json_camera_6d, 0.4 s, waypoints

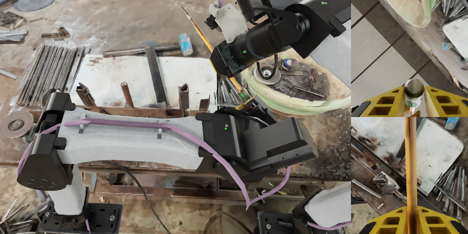R 99 -124 551, -36 4 93, 80 -50 32, 8. L 157 -24 531, 25 -57 78, -63 51 58, 19. Camera 712, -3 -58 -82
{"right": {"position": [0.099, -0.124, 0.551], "rotation": [-0.482, -0.863, -0.150, 0.801, -0.504, 0.324], "gripper": 0.008}, "left": {"position": [0.157, -0.024, 0.531], "rotation": [0.730, 0.644, 0.229, -0.635, 0.514, 0.577], "gripper": 0.019}}

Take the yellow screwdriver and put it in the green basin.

{"right": {"position": [0.100, -0.123, 0.552], "rotation": [-0.484, -0.863, -0.144, 0.800, -0.503, 0.328], "gripper": 0.000}, "left": {"position": [0.152, -0.021, 0.531], "rotation": [0.761, 0.613, 0.214, -0.604, 0.549, 0.578], "gripper": 0.044}}
